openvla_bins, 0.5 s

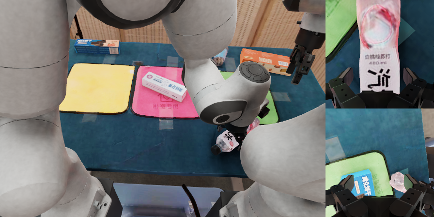R 438 -107 728, -9 82 56, -29 51 -81, 85. L 233 104 744, 9 57 82, 59 64 -50, 85. Camera 664, 2 -63 -77

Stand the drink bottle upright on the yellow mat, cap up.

128 128 128 128 128 128 255 128 128 129 127 127 127 122
